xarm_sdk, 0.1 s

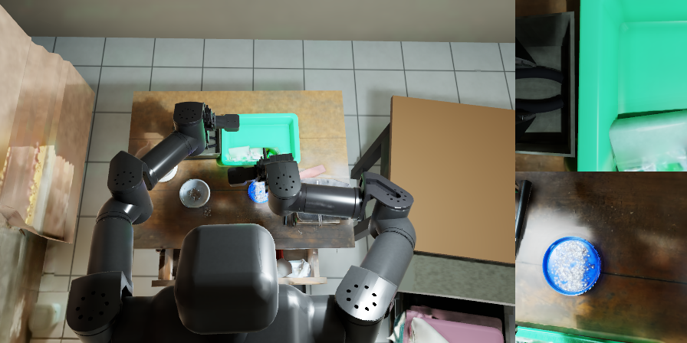R 370 -102 92, 0 0 -100, 100 10 0, 107. L 555 125 16, 0 0 -100, -100 -3 0, 40. Camera 57 -42 1259, 30 -1 -95, -1 -100 1
right.set_servo_cartesian([370.3, -101.7, 92.2, -179.9, -0.2, 95.7])
right.set_gripper_position(850)
left.set_servo_cartesian([554.7, 124.6, 16.4, -179.9, 0.0, -88.4])
left.set_gripper_position(317)

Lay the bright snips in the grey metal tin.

right.set_servo_cartesian([374.2, -85.5, 77.1, -179.9, -0.2, 107.7])
right.set_gripper_position(802)
left.set_servo_cartesian([554.9, 124.6, 16.6, -179.9, 0.0, -88.4])
left.set_gripper_position(399)
